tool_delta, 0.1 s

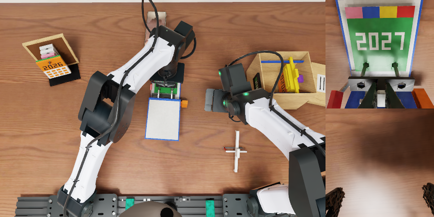R 199 818 319, 1 92 39, 100 2 -7, 93. L 12 815 381, -1 100 0, 100 1 -9, 7. Camera 883, 0 94 34, 100 0 0

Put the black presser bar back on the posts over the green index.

R500500500500500500499 L501499505501501498493
